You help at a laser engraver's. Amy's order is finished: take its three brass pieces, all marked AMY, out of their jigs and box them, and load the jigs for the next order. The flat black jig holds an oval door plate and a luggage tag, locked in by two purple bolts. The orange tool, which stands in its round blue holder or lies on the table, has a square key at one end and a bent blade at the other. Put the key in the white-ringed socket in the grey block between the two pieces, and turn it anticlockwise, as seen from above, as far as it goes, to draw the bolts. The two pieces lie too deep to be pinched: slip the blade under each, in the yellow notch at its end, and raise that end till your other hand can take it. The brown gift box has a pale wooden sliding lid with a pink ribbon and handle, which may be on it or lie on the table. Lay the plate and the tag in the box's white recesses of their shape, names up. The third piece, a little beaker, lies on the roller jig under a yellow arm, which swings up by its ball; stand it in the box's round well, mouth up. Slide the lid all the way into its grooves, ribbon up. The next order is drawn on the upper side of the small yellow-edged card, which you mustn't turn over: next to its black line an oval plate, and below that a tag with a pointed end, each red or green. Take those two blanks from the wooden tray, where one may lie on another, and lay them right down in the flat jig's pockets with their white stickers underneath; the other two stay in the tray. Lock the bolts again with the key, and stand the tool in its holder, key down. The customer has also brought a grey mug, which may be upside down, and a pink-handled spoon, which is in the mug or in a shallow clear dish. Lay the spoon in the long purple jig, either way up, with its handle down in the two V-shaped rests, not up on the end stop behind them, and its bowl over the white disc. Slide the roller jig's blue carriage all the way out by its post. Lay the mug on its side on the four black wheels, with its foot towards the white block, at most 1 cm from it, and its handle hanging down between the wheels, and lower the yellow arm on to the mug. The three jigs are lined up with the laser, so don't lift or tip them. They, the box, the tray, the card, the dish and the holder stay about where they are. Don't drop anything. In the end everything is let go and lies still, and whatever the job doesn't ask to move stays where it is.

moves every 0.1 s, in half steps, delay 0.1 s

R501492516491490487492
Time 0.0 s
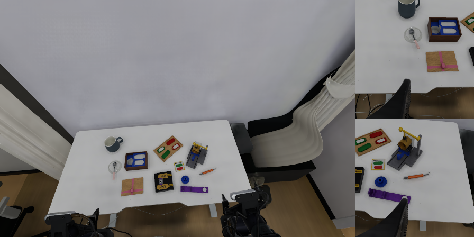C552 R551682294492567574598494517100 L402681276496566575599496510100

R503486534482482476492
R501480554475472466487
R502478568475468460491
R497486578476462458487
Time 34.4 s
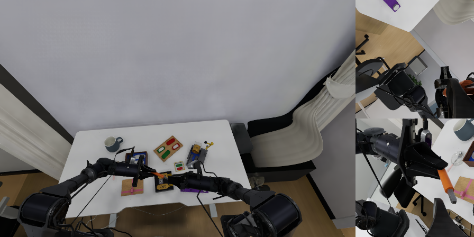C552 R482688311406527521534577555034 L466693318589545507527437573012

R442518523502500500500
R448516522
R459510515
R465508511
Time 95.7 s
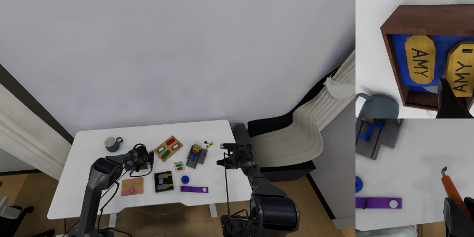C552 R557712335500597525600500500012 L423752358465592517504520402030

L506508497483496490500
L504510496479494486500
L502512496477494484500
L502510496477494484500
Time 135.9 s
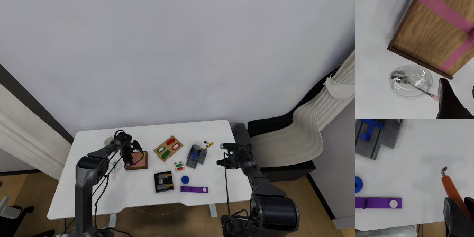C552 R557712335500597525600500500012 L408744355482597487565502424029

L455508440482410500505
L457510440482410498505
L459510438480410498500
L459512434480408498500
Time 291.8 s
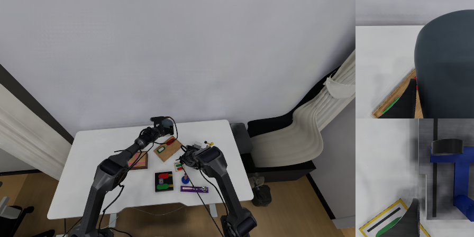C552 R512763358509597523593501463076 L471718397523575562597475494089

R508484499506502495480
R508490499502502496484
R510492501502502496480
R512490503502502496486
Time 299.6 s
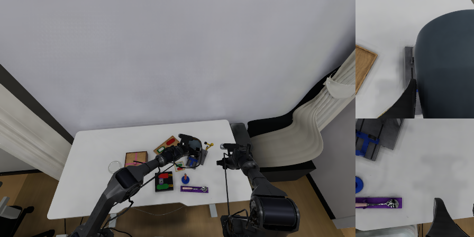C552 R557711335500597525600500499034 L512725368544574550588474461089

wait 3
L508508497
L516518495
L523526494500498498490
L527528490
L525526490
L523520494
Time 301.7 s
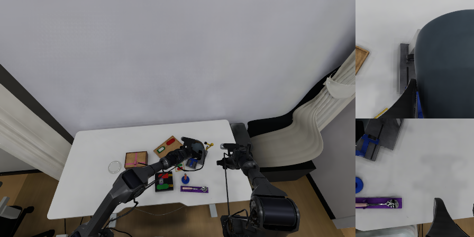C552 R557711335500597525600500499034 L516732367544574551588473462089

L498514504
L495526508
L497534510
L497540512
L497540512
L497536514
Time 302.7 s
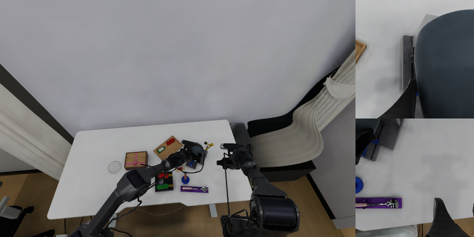C552 R557711335500597525600500499034 L517742368544574550588474461089

L497508510
L495506508
L495502508
L495500508
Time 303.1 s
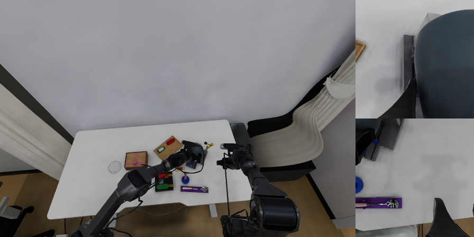C552 R557711335500597525600500499034 L517743368544574550588474461089

L495502508
L495502508
L496502506
L498500504
hold
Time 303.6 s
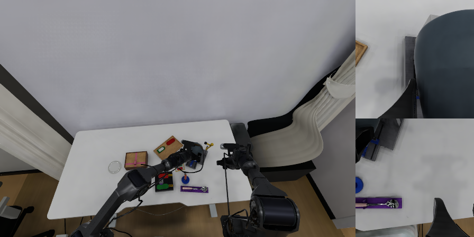C552 R557711335500597525600500499034 L516743369544574551588473461089

hold
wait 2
L500502500500500500514
L498502500500500500512
L498502500500500500510
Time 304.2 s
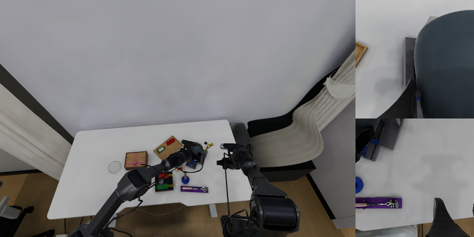C552 R557711335500597525600500499034 L517742369545573551588473461094

L493512493
L491520491496500506500
L491520491496500506500
L491520491496500506500
L491518491496498506500
L493516493496498506500
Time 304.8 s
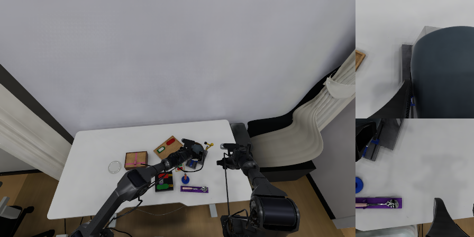C552 R557711335500597525600500499034 L517741370546572552588472461099

L495512494
L498508496
L502506496
L502504496
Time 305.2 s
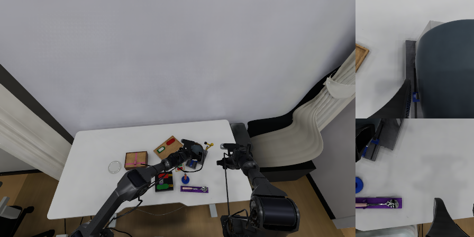C552 R557711335500597525600500499034 L516742370544573552588473462099

L502504498
L500504498
hold
hold
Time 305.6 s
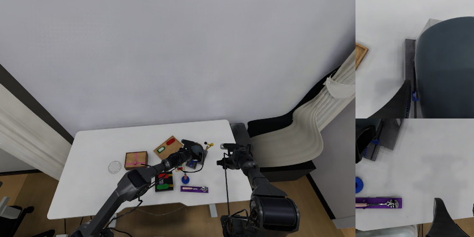C552 R557711335500597525600500499034 L516742369544574551588474462099

hold
R492498517504482502500 L495490494
R487494535508464505500 L487478485
R482492551511446507500 L484464481
R477490558515438507500 L485448483504502494500
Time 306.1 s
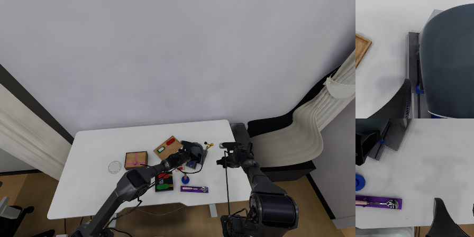C552 R556711338495596526599502511034 L514743367542575550589475462099

R475488562515432507500 L482434476504502494500
R472488564515428507500 L478428470504502494500
R470488568515420509500 L461430467502498496500
R466488567515416511500 L445434465500496496500
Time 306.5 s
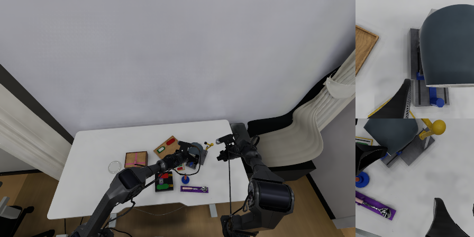C552 R553710350481593531588502547034 L509736362542575550589475462099

R462486565515412513500 L409448462496490500500
R460486563515412513500 L381460462492486503500
R466486549513426511500 L361466464489482507500
R471490534509442509500 L353468463487482507500
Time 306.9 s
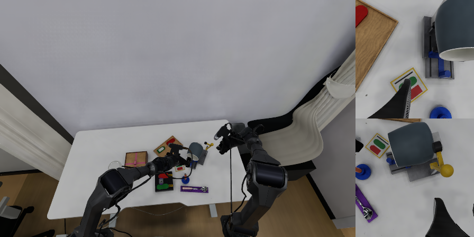C552 R549708362464589527561501579034 L497729355539578549591476466099

R481492512503466506500 L355468461487482507500
R488496499499484506500 L355470457487482509500
R491496493498494504500 L353474455487480509500
R493496491496496504500 L349476455487480511500
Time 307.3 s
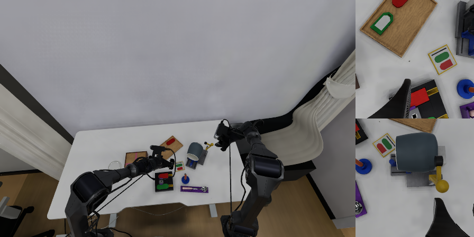C552 R546708367456587521540498592034 L470724347528584546595480478099

R493496491 L349476453485480511500
R493496491 L349476453485480511500
R495498494 L352476451485480511500
R496500496 L352478449485480511500
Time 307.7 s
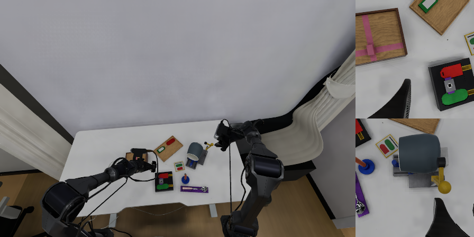C552 R545707367455587520539499592034 L445720339518589542598485491099

L352478447485482511500
L352478445485482513500
L354478445483482511500
L354478443483482511500
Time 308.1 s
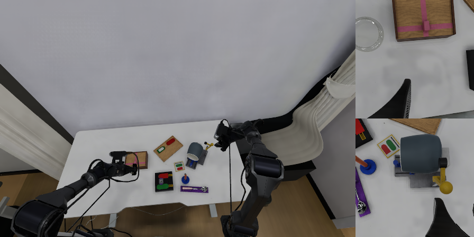C552 R545707366454587519538500592034 L423717332508593537600491501099

L366480446485484511500
L378482449487486509500
L407484460489490507500
L430488468492492503500
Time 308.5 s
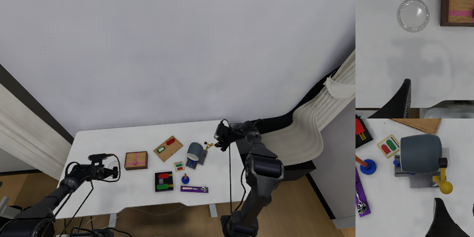C552 R545707366454587519538500592034 L399713324498596529599498512099

L464492481496496502500
L485492493
L496492500
L500494502
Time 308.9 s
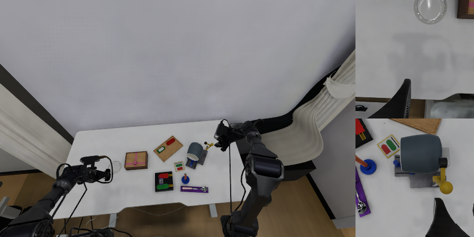C552 R545707366454587519538500592034 L391712320495597525599501514099

L500494502
L500494502
L500494502
L500496502
hold
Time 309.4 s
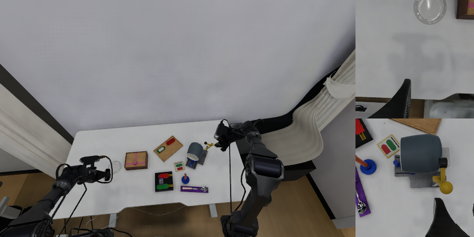C552 R545707366454587519538500592034 L391712320496597525599501515099

hold
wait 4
R488518505
R475536510
R473544512
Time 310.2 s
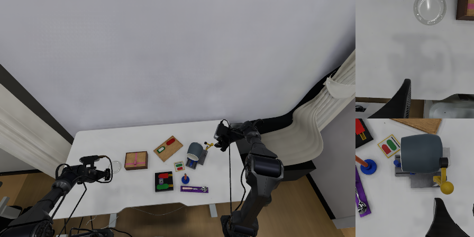C552 R544708366454587518538501592034 L391712320496597526599500515099

R475544512
R481538510
R485532511
R492520505
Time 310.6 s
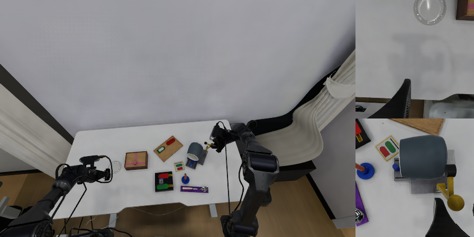C552 R540715368454587518539501592034 L391712320496597526599500515099

R496512504
R500506502
R500504500
R500504500
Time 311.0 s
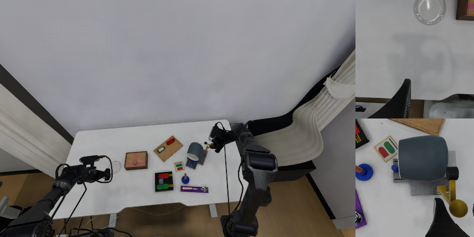C552 R540716368454587518539501592034 L391712320496597526599500515099

R500504500
hold
hold
hold
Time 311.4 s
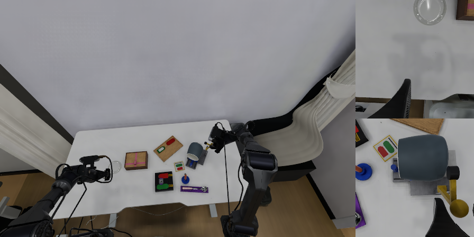C552 R540717368454587519539501592034 L391712320496597526599500515099

R500500500500500500495
R500500500500500500495
R500500500500500500490
R500500500500500500490
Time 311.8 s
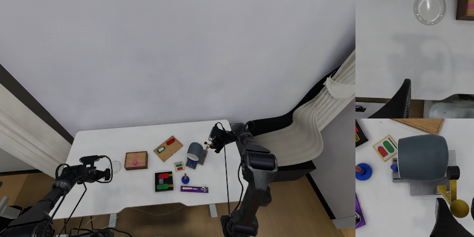C552 R540717368454587519539500592028 L391712320496597526599500515099

R500500500500500500490
R500500500500498500490
R500500500500500500491
R500500500500500500495
